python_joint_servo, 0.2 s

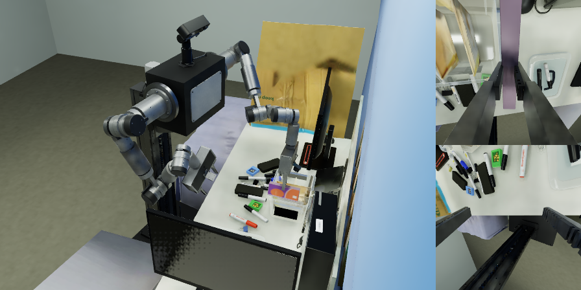R joints 110 -103 -80 -127 30 145 19, 278 -142 228, 0 53 -84, 0 -84 -53, 91. L joints -132 -120 129 -67 -14 108 -65, 531 19 206, 2 -16 -99, 20 -96 16, 13. Torso joints 666. Base. Camera 981 -1210 1285, -44 70 -56, 85 53 0
right.servo_j([1.919, -1.791, -1.392, -2.218, 0.526, 2.522, 0.339])
right.gripper.move(0.091)
left.servo_j([-2.298, -2.094, 2.258, -1.176, -0.238, 1.887, -1.137])
left.gripper.move(0.013)
torso.move(0.666)
base.move(0.000, 0.000, 0.000)

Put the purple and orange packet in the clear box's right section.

right.gripper.move(0.092)
left.servo_j([-2.304, -2.096, 2.258, -1.170, -0.237, 1.888, -1.137])
left.gripper.move(0.000)
